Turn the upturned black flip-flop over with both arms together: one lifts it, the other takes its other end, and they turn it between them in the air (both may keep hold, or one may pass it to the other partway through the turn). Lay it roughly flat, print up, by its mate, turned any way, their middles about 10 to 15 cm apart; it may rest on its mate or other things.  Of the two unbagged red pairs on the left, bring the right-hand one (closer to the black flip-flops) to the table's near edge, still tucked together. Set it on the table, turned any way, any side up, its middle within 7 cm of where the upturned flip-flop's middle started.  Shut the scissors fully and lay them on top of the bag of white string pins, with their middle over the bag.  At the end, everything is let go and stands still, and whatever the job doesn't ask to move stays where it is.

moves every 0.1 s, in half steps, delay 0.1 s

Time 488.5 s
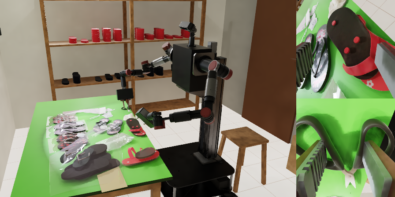C520 R455718776512594468595497530026e498652849 L492692656467551580574566488053e583645576

R500500500500500500488
R500500500500500500488
R500500500500500500490
R500500500500500500492
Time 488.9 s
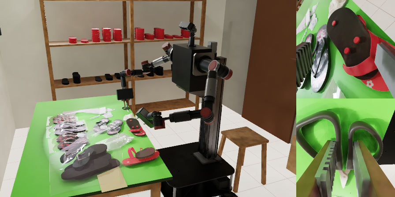C520 R455718776512594468595497530013e498652849 L492692657467551580574566488053e583645576

R500500500500500500493
R500500500500500500495
R500500500500500500504
hold
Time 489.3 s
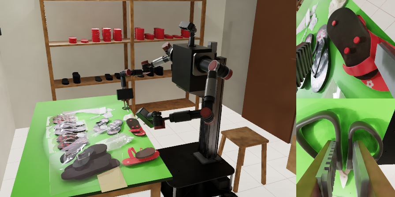C520 R455718776512594468595497530013e498652849 L492692657467551580574566488053e583645576

hold
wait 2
R500492500 L499500502500498494495
R500484500 L499498504502496490495
R500480500 L496492509504492484494
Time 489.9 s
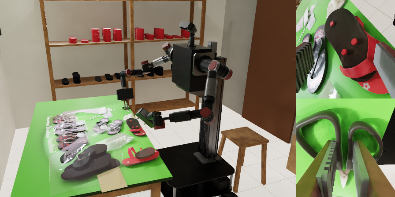C520 R455718776513594469595497530013e498651849 L492692657469552580577563489050e582644576

R498476499 L496490516505488476495
R498476499 L496490518505486474494
R500476500 L496488518505486474500e488504510
R500486500 L496492511504492484500e495514513
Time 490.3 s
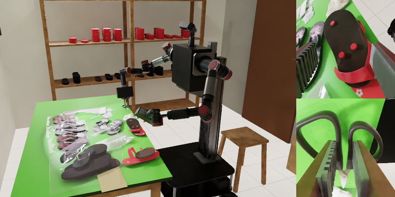C520 R455713776513594469595497530013e497650849 L491690660470555578588547501043e580642576

R500488500 L498494512505494487500
R500484500 L500494513505490481500
R498484499 L498494512503490482500
R498486499 L496492509504492484494
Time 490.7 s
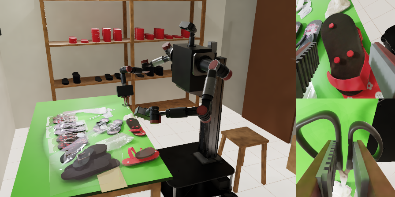C520 R455710776512594469595497530013e496649849 L491689662472556578593535509043e578643577

R500486500 L496494509504492484494e493510514
R500486500 L496494509504492484500e494514517
R500488500 L498496510502494488500
R500490500 L499496508502496490495
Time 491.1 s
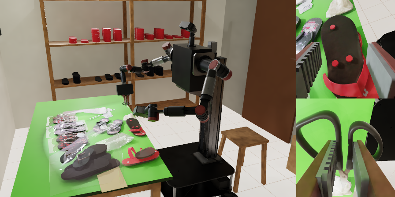C520 R455707776512594469595497530013e496649849 L490687665473556578596524515038e576643579

R500492500 L499496508502494488500
R500494500 L499494508502494488500
R500494500 L498496506502496490500e496512511
R498492499 L498496506503496493500e497516514
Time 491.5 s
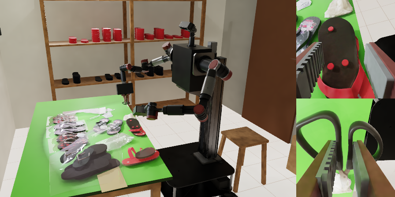C520 R455706776512594469595497530013e495648849 L490686667475557578597516518035e574642580

R498494499 L500498506502496494500
L499498504500496494500
L499498504501496492500
L498498506503496493500
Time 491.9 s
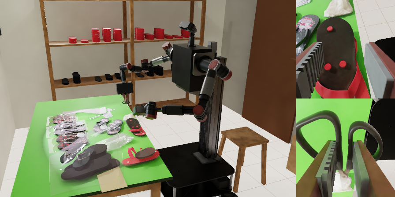C520 R455705776512594469595497530013e495648849 L489685667475557578597511522034e573644581

L500496506503496493500e496508509
L500498504501496492500
L498496506500498494500
L498498506502498494500
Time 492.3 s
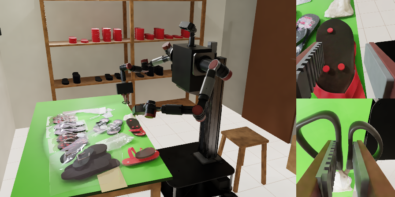C520 R455705776512594469595497530013e495648849 L489685669477558578597505525034e572644582

L498496506503496493500
L499498504501496492500
L499498504500496494500
Re506508496 Le502508507
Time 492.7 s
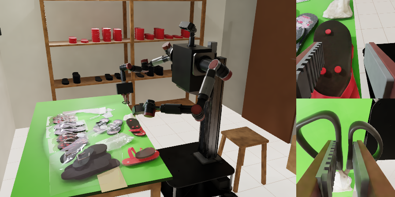C520 R455705776512594469595497530013e495648849 L489684670477558578596499528034e571644583

Re506508496 Le502510507
hold
hold
hold
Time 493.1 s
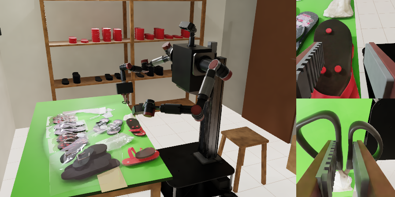C520 R455705776512594469595497530013e495649849 L488684669477558578596499529034e571644583

hold
hold
hold
hold
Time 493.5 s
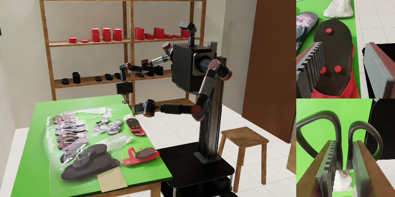C520 R455705776512594468595498530013e495649848 L489684669477558578596499528034e571644583

R498500493e500504496
R494502470499500502500e495512474
R491504439499500504500e488522446
R489504408497500503500e485528420
R493500382497500503500e483532396
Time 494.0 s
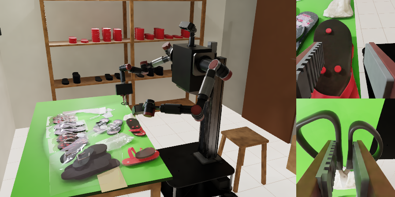C520 R453705765510594468595500530013e494653837 L489684669477558578596499528034e571644583

R502496362497500503500e489532374
R516492348e501530361
R534488342e513522351
R549484341e526514352
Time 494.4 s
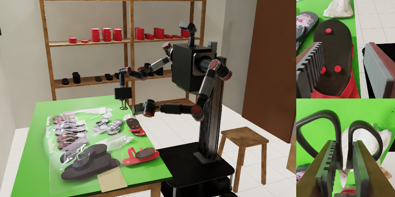C520 R455704734509594467596501529013e494658810 L489684669477558578596499528034e571644583

R563480344e538506354
R575474355499498497500e547498364
R582472373e553490377
R580472393501498496500e554486394
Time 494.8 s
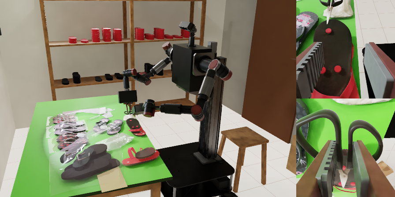C520 R470699705510594466595501530013e502658783 L489684669477558578596499528034e571644583

R575474415e549482414
R559480439501498498500e538486439
R536488466e521490465
R513496488e507494486
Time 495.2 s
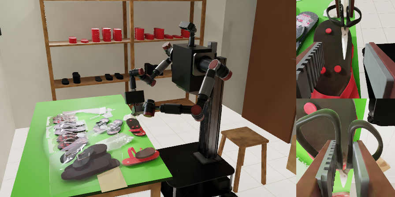C520 R482695691512594467595499532013e509656769 L489684669477558578596499528034e571644583

hold
hold
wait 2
L488528526e490520526
L472576575e475554578
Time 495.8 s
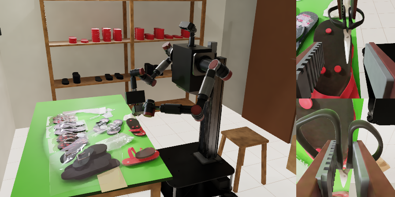C520 R482695691512594467595499532013e510656768 L487686671477558578596500529034e570647587

L476586592e476558592
L493544553e490530550
L500510513
hold
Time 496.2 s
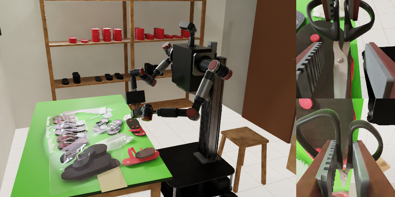C520 R482695691512594467595499531013e510656768 L485697684478558579596499528034e567653597

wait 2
L498500499500500500494
L498500499500500500494
L500500500500500500488
L501500498500500500488
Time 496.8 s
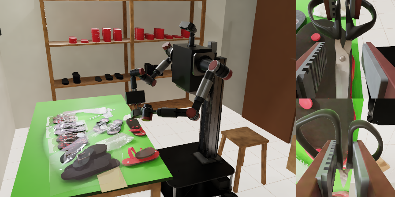C520 R482695691512594467595499531013e510656768 L485697684478558579596499528025e567653597

L500500500500500500488
L500500500500500500489
L500500500500500500491
L500500500500500500493
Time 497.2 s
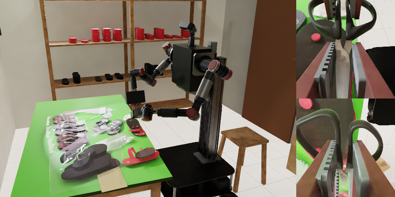C520 R482695691512594467595499531013e510656768 L485697684478558579596499528012e567653597

L500500500500500500493
L500500500500500500495
L500500500500500500495
L500500500500500500504
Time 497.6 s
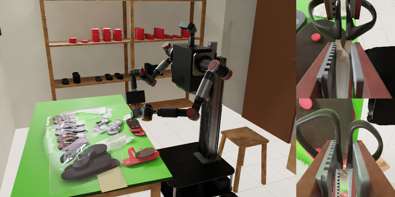C520 R482695691512594467595499531013e510656768 L485697684478558579596499528011e567653597

hold
hold
hold
R500500500501500498514
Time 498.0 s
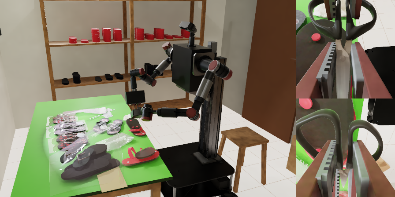C520 R482695691512594467595499531013e510656768 L485697684478558579596499528011e567653597

R500500500501500498508
hold
hold
hold
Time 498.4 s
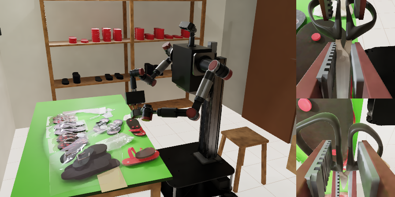C520 R482695691512594468595498531021e510656768 L485697684478558578596499528011e567653597

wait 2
R499492504
R498484506
R498480506
R497480507
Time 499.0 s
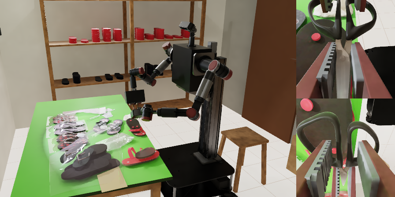C520 R482693692512594468595498531021e509655767 L485697684478558578596499528011e567653597

R497480507
R497480507
R499490504
hold
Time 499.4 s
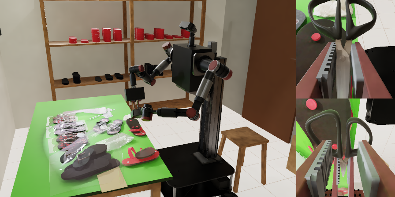C520 R482689693512594468595498531021e508654767 L485697684478558578596499528011e567653597

Re492500505
Re492500505
hold
hold
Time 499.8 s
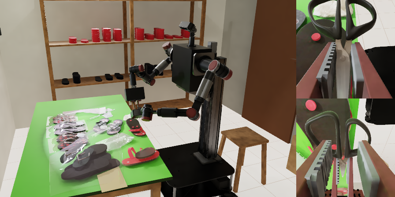C520 R482689694513594468595497531021e508654768 L485697684478558578596499528011e567653597

R496500509e496504509
R490498539497504497500e493518531
R482498577496510494500e491534559
R480502612496512494500e493544583
